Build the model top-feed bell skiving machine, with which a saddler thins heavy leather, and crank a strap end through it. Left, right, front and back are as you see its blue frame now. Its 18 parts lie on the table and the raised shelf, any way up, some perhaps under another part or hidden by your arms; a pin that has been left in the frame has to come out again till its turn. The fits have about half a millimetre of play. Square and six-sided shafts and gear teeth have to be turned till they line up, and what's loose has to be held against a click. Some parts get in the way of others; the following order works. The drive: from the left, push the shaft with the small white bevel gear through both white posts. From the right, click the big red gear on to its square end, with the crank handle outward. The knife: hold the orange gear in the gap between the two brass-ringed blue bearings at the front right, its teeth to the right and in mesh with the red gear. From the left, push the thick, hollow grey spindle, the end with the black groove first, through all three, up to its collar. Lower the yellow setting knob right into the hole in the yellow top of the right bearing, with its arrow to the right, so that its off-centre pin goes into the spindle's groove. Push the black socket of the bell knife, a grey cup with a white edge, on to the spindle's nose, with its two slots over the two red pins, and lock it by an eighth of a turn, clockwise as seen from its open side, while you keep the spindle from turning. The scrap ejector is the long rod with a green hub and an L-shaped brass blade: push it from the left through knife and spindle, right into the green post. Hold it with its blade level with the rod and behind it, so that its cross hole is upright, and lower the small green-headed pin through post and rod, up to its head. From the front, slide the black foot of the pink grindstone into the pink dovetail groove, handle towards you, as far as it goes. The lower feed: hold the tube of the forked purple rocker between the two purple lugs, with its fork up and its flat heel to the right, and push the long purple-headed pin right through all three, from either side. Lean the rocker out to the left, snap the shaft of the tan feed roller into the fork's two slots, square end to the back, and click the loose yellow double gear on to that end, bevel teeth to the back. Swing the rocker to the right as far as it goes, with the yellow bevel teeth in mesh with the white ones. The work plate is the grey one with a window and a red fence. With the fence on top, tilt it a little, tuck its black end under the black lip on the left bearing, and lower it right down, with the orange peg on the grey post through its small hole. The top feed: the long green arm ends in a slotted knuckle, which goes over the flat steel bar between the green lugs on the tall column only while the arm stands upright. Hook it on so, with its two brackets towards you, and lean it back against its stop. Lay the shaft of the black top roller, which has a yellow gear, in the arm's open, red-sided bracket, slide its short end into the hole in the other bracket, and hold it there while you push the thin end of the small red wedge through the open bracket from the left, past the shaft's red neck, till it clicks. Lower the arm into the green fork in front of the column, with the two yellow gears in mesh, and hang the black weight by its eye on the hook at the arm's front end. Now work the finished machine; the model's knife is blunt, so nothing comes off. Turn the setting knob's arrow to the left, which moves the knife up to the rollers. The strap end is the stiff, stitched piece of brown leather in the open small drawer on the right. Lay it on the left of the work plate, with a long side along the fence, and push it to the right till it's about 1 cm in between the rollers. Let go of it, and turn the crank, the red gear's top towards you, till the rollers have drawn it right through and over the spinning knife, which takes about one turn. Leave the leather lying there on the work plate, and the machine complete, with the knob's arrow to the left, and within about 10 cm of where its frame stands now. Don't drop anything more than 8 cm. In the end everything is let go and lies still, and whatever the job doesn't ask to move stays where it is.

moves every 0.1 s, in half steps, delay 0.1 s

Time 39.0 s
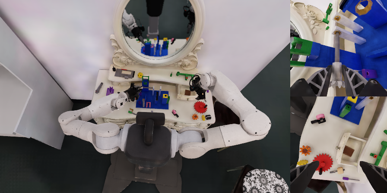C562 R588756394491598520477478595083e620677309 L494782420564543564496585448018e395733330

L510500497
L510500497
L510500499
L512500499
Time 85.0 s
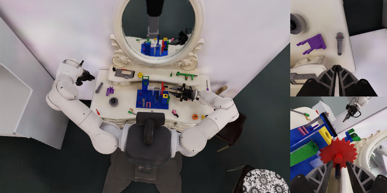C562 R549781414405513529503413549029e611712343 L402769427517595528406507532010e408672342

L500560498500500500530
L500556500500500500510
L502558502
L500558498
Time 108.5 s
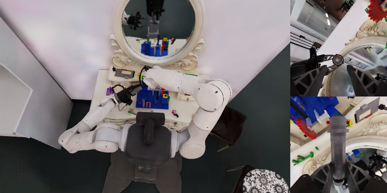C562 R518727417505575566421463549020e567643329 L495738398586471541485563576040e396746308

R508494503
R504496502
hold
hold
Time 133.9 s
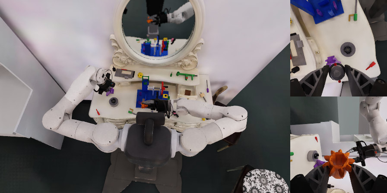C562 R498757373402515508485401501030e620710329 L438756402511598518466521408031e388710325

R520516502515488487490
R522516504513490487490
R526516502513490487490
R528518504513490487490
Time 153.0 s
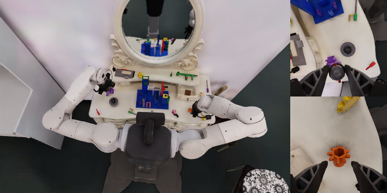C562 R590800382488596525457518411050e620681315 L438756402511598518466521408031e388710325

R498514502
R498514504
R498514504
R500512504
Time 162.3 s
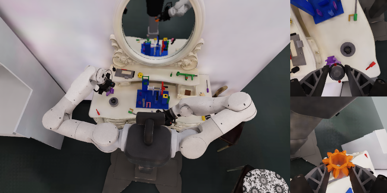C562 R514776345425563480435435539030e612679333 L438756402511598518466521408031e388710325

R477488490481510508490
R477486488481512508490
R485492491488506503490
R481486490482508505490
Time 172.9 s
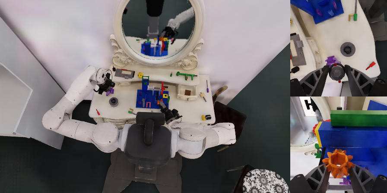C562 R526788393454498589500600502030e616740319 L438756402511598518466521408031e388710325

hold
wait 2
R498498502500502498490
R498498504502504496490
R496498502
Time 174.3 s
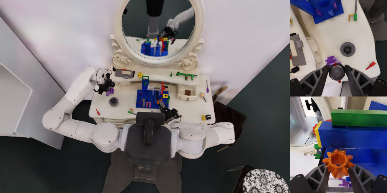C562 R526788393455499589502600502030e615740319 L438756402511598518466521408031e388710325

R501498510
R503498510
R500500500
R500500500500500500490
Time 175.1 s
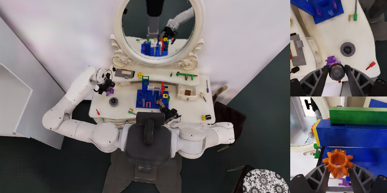C562 R525788393455499589501600502030e615741319 L438756402511598518466521408031e388710325

R502500498
R501500494
R501500494
R500500496
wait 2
R502502496
R504502496500496500490
R504500496
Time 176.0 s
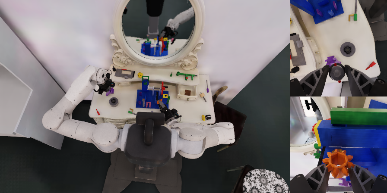C562 R526788393454499589501600502030e616740319 L438756402511598518466521408031e388710325

R506500500498496498490
hold
hold
hold
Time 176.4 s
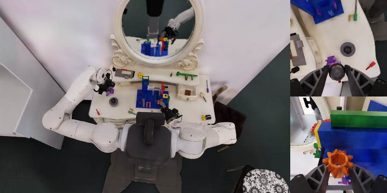C562 R527788393453500588502600501030e616739319 L438756402511598518466521408031e388710325

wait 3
R498500500502504500490
R498498504502508500490
R496500502502506502490
hold
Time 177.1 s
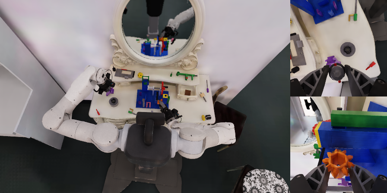C562 R526788393455499589502600503030e616740319 L438756402511598518466521408031e388710325

hold
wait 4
R500500502
R500500504
R500500506
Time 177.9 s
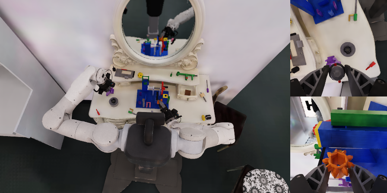C562 R526788393456498590502600503030e615740319 L438756402511598518466521408031e388710325

R500498506
R500498506
R501498508
R501498510
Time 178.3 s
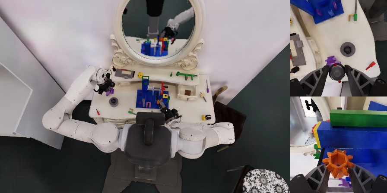C562 R526788393455498589501600502030e615741319 L438756402511598518466521408031e388710325

R501498512
R500500500
R500500500500500500490
hold
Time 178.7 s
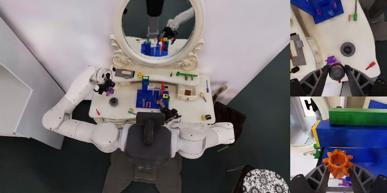C562 R526788393455498589501600502030e615741319 L438756402511598518466521408031e388710325

hold
hold
hold
R502500498
R502500496
R502500496
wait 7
R502500498
R504498498500498498490
hold
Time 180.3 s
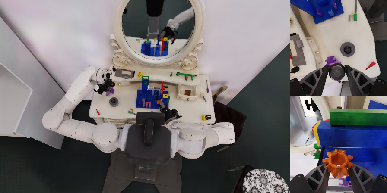C562 R526788392455499589502600502030e616740319 L438756402511598518466521408031e388710325

hold
hold
hold
R498500502500498500490
R496500502500496502490
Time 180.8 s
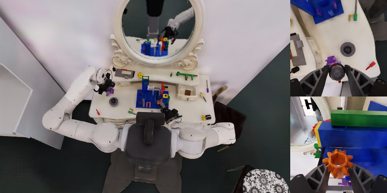C562 R526788393454499589502600502030e616740319 L438756402511598518466521408031e388710325

hold
hold
hold
hold
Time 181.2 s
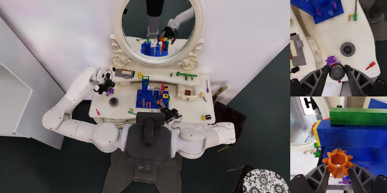C562 R526788393453499588501600502030e616739319 L438756402511598518466521408031e388710325

R500500502
R500500504
R500500506
R501498508
R499498508
R499500508
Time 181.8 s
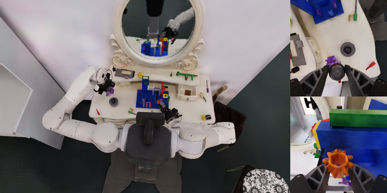C562 R526788393452499588501600502030e616739319 L438756402511598518466521408031e388710325

R501498510
R503498512
R500500500
R500500500500500500490
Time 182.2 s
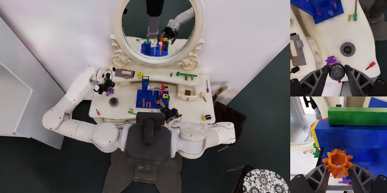C562 R526788393452499588501600502030e616739319 L438756402511598518466521408031e388710325

hold
hold
hold
hold
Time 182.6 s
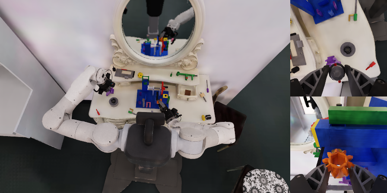C562 R525788393452499588501600502030e616740319 L438756402511598518466521408031e388710325

R504500500500502500490
R508498497502504502490
R510496495502506504490
R508498495502504504490
R504498498
R502500502
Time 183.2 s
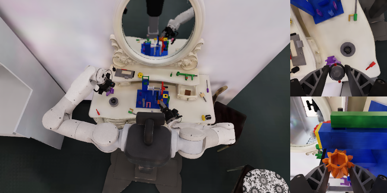C562 R527788393454496589499600504030e616740319 L438756402511598518466521408031e388710325

hold
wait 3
R502500502
R502500504
R502500506
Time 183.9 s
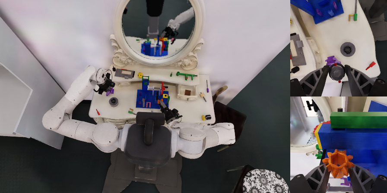C562 R527787393454496589498600504030e616740319 L438756402511598518466521408031e388710325

R500500506
R502500506
R502500506
R502500506
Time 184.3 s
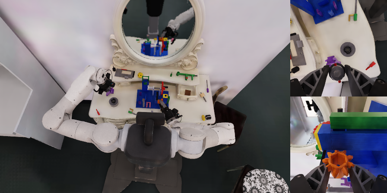C562 R527787394454496589498600504030e616740319 L438756402511598518466521408031e388710325

R503500508
R502500506
R502500504
hold
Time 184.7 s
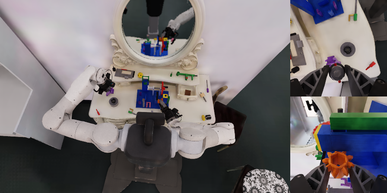C562 R527787394454496589498600504030e616740319 L438756402511598518466521408031e388710325

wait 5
R500502502
R498502502
hold
hold
hold
hold
R498500502
R498500504
R500498506
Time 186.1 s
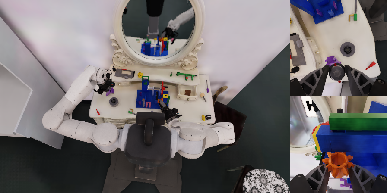C562 R527788395454496589499600504030e615740319 L438756402511598518466521408031e388710325

R500498506
R500498506
R500500506
R500500504
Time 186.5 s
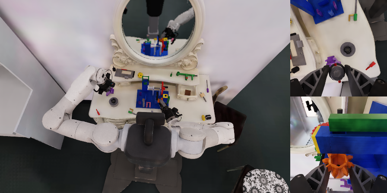C562 R527788396454496589499600504030e615740320 L438756402511598518466521408031e388710325

hold
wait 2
R498498504
R499498506
R499498508
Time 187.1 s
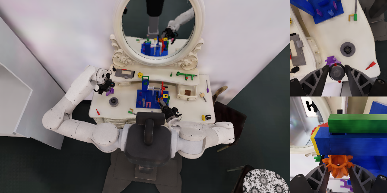C562 R527788397454496589499600504030e615740320 L438756402511598518466521408031e388710325

R499498508
R498498504
R498498504
R499498508
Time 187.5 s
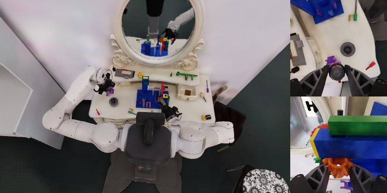C562 R527787398455496589499600504030e615740320 L438756402511598518466521408031e388710325

R499498508
R499498508
R499500508
R498500504
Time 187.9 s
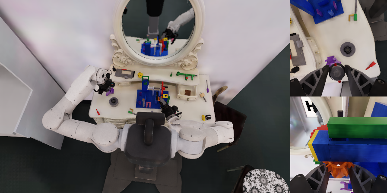C562 R527787400455496589499600504030e615740321 L438756402511598518466521408031e388710325

R498500502
R498500504
R499498506
R499498506
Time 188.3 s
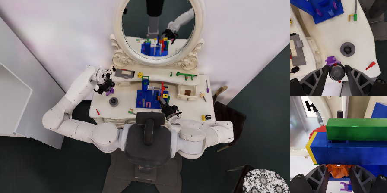C562 R527788401454497589499600503030e614741321 L438756402511598518466521408031e388710325

R499496506
R499496508
R499494508
R500500500500500500490
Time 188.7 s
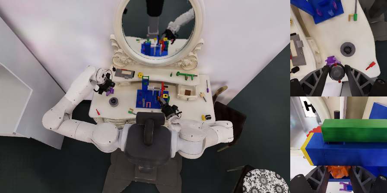C562 R527789401454498589499600502030e614741322 L438756402511598518466521408031e388710325

R500500500
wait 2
R500496498
R498494496504500502490
R498492496508500501490
R498494496508500501490
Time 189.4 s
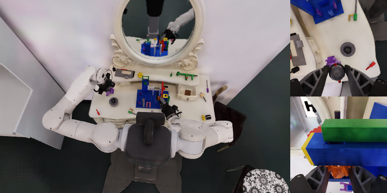C562 R527788401455495589498600505030e614741322 L438756402511598518466521408031e388710325

R498494496512500499490
R498492496518500499490
R498494498512500499490
hold
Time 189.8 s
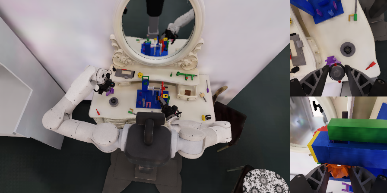C562 R527787401455488588499599513030e613743322 L438756402511598518466521408031e388710325

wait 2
R498498500
R498500502
R498500504
R499498506
R499496506
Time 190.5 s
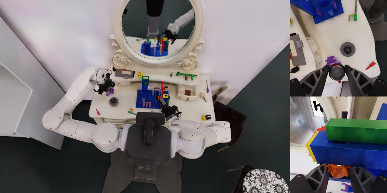C562 R527788401455488588499599513030e612744322 L438756402511598518466521408031e388710325

R499494508
R499494510
R500500500500500500490
hold
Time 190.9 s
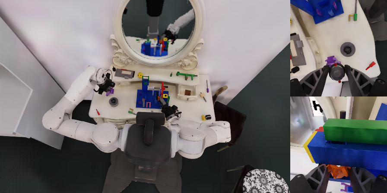C562 R527788401454488588500599513030e612744322 L438756402511598518466521408031e388710325

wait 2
R500500498
R500500494
R497498492
R497498490500498502490
R497496492
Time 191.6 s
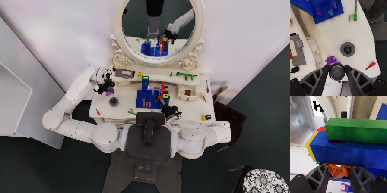C562 R527787400455488588499599513030e612744322 L438756402511598518466521408031e388710325

R498496494
R498494496
R498492500
R498494502
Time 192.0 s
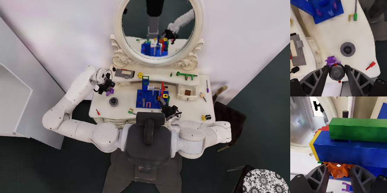C562 R527786400455488588499599513030e613743322 L438756402511598518466521408031e388710325

R498498504
R498500504
R499500506
R499502506
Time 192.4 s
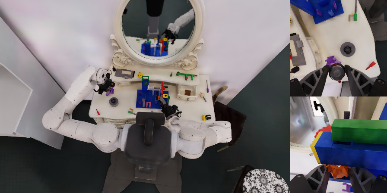C562 R527786401454488588499599513030e613743322 L438756402511598518466521408031e388710325

R498502504
R498504502
R498506502
R498506502
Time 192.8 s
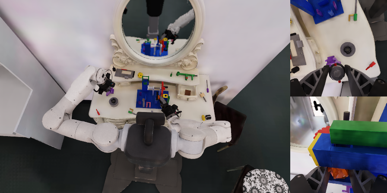C562 R527786402454488588499599513030e613743322 L438756402511598518466521408031e388710325

R498506502
hold
hold
hold
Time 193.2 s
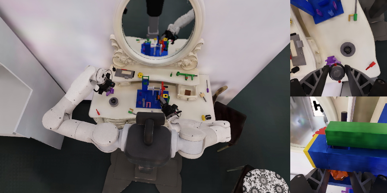C562 R527787403454488588499599513030e612743323 L438756402511598518466521408031e388709324

hold
L514506501507512493490
L528512502515524487490
L532518497515528485490
L532518497515530483490
L532520497513530483490
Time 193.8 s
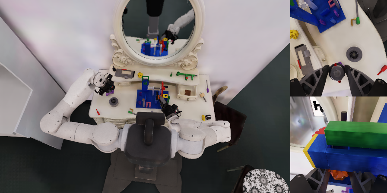C562 R527787403454488588499599513030e612743323 L445759403526593526453536419031e386709319

L532520497513528485490
L534520499515528485490
L532520499515528483490
L530520498515530483490
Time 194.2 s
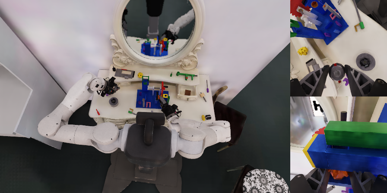C562 R527787403454488588499599513030e612743323 L452762403543586529442550436031e385709315

L528520500515528485490
L528520500513528485490
L530518500513528485490
L530520502515528485490
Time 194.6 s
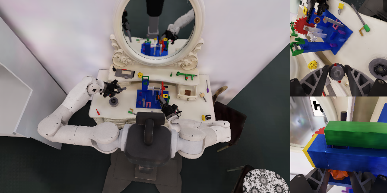C562 R527787403454488588499599513030e612743323 L459765403558577527437563455031e385710314

L530520500515528483490
L530520500513528483490
L530520500513528485490
L530520502515528485490
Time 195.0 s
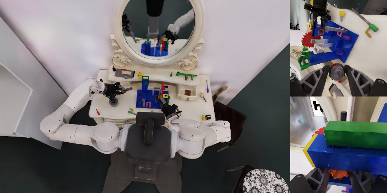C562 R527787403454488588499599513030e612743323 L466768403572566521438575477031e386713318

L530520500515528483490e510540527
L528520500513528483490e512548529
L528520502513528483490
L528518502513528483490
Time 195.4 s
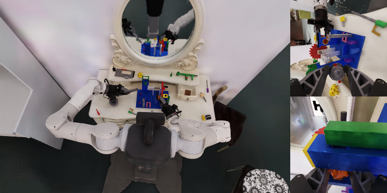C562 R527787403454488588499599513030e612743323 L472772403583555511444583499031e389720324

L530516502515528483490
L528516504515528483490
L529516506515528485490
L529516506515526485490
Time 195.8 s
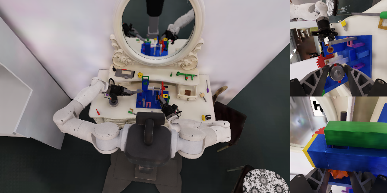C562 R527787403454488588499599513030e612743323 L479775402590544497457588520031e394726333

L528516504515526483490
L528516504513528483490
L528518504513528485490
L527514508515526485490
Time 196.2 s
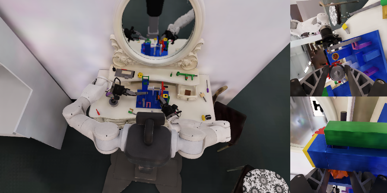C562 R527787403454488588499599513030e612743323 L486779402592534482474589537030e403732343

L527516506515526485490e558536547
L527520506515526485490e564538543
L525520506511520485490
L516520505507514491490
